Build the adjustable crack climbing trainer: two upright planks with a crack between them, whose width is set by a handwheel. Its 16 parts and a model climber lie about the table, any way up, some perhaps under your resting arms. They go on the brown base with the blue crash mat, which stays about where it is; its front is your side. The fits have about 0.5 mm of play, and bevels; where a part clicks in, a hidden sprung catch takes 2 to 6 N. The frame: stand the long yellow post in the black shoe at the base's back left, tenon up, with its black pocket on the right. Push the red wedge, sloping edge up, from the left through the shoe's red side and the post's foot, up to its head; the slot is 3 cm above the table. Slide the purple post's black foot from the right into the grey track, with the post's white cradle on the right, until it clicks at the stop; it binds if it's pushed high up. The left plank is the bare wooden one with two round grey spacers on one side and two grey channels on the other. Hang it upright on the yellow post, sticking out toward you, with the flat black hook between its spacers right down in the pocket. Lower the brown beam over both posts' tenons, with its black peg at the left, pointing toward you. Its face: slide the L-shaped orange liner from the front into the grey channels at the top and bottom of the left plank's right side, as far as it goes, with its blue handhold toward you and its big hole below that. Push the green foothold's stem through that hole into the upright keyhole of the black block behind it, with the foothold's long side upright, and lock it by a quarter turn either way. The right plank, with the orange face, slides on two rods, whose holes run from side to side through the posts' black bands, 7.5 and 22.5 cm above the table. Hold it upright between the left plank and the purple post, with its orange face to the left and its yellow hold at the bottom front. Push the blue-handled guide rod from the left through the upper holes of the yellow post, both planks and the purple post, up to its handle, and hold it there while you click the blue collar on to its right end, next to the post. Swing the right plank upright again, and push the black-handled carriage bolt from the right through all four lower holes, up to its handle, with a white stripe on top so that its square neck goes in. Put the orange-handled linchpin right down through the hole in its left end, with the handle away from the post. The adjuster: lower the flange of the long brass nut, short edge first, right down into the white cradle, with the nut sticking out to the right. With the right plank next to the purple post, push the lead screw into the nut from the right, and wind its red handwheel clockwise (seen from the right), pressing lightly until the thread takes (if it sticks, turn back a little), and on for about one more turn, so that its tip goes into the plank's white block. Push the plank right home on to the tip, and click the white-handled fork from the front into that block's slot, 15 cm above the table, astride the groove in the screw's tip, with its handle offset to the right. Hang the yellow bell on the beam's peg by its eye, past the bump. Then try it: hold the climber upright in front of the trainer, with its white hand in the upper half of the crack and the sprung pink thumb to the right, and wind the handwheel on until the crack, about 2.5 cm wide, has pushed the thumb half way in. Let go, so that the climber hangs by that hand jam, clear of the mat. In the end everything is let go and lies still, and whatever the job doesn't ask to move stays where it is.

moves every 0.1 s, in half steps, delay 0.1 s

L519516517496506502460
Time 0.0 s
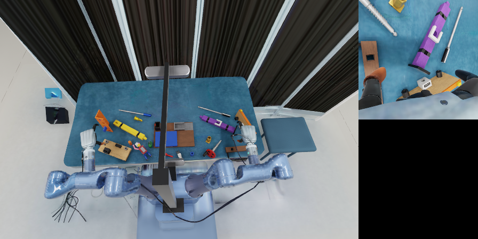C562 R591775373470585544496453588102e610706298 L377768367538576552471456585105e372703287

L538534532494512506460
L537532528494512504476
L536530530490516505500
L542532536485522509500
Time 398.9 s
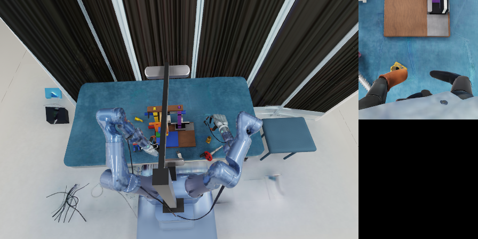C562 R550785389453588500497499600033e579688345 L460788365510536593498593464049e440665340

L550488473477480515500
L549488481483490509500
L550488495487496509500
L554486501485488513500
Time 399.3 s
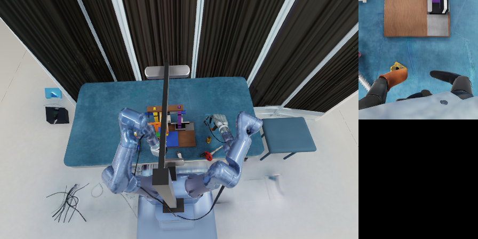C562 R550785389453588500497499600033e579688345 L467786362494548588496588452049e463662331

L568484502485494511500
L559488513493494510500
L558488529499492510500
L564488536501492510500
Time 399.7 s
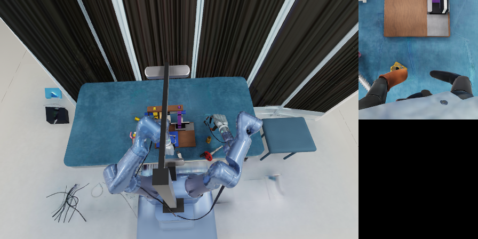C562 R550785389453588500497499600034e579688345 L480782366483552584495585447049e478666323

L556490543513490511500
L547494553524488509500
L530498538520492505500
L520500537522492501500
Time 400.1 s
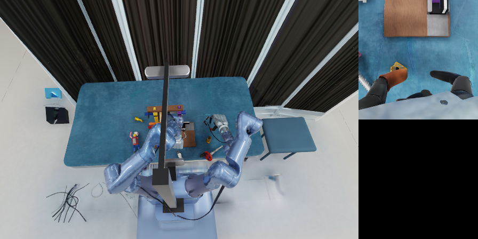C562 R550785389453588500497499600034e579688345 L490780375474541587494590456049e486673317

L516500543530486502500
L513500549534484502500
L508502544534486502500
L498504540532486502500
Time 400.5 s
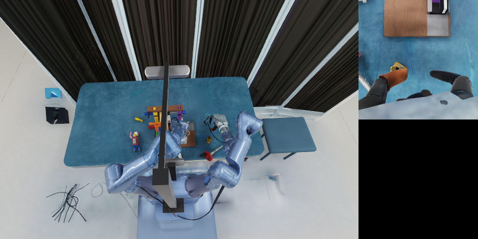C562 R550785389453588500497499600034e579688345 L492780384463521590498597477049e491679312

L496504534528488500500
L495504526522490501500
L491502518516492501500
L491502514510496501500
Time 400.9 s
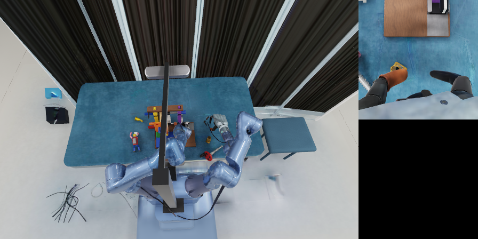C562 R550785389453588500497499600034e579688345 L491780389456506589499600492049e495685307

L487502513508494500500
L487502511508494500500
L489502511508496500500e500508504
L489502511508496500500e500506504
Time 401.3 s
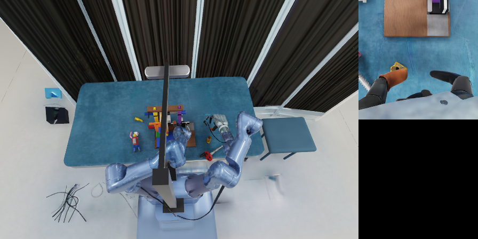C562 R550785389453588500497499600034e579688345 L489780392452501588500600498049e495688307

L491502510506496500500
L496502504
hold
hold
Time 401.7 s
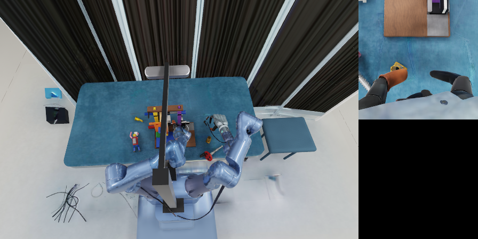C562 R550785389453588500497499600034e579688345 L488781393451499587499600501049e495688307

hold
L488500507
L475500513
L471500512
L479500509
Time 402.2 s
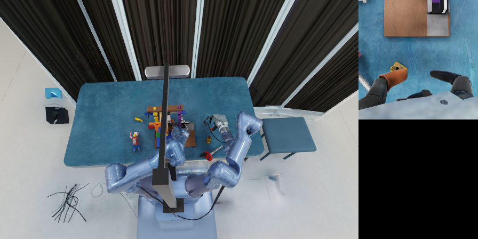C562 R550785389453588500497499600034e579688345 L484781395451499587499600501049e495688309

L486500507
L486500507
L486500507
L488500505
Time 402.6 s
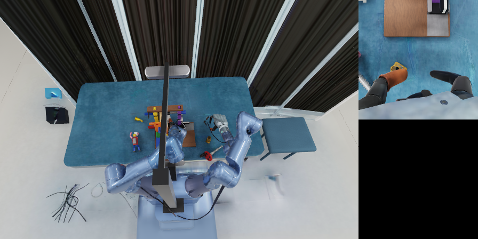C562 R550785389453588500497499600034e579688345 L482780396451499587499600501049e493687312

L488502505
L490502505
L492500502498500500460
L498500500498500500460
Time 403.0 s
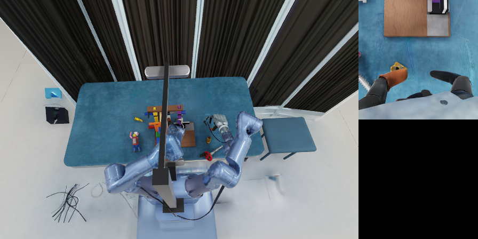C562 R550785389453588500497499600034e579688345 L480781397451499587500600501035e492686313

L498500500500500500470
L500500500500500500469
L500500500500500500469
hold
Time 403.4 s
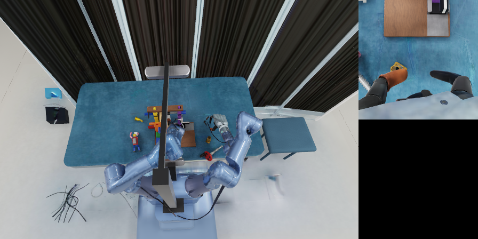C562 R550785389453588500497499600034e579688345 L480781397451499587500600501036e492686314

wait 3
L500498502
L502496502
L508498502
L514498503
L512498503
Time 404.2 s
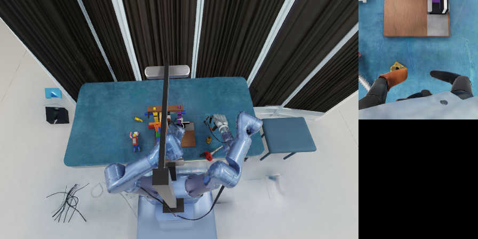C562 R550785389453588500497499600034e579688345 L481780397450500587500600500036e492686313

L512498503
L514498503
L514498503
L512498503
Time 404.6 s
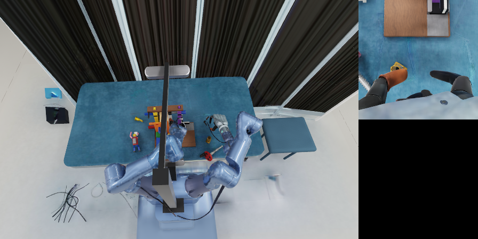C562 R550785389453588500497499600034e579688345 L483780397450500587500600500036e493687312

L514498503
L512498503
L512498503
L514498503
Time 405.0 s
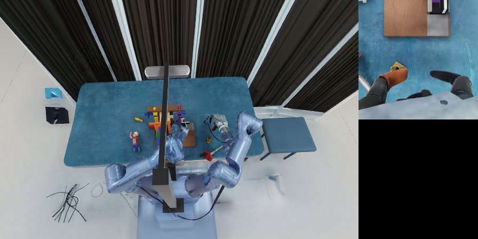C562 R550785389453588500497499600034e579688345 L485780398450500587500600500036e494689312

L514498503
L512498503
L514498503
L512498503
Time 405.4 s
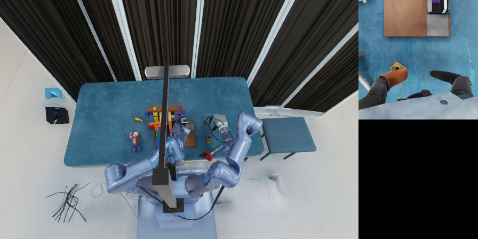C562 R550785389453588500497499600034e579688345 L488780398450500587500600500036e494690311

L514498503e498498504
L514498503e498498504
L514498503
L514498503
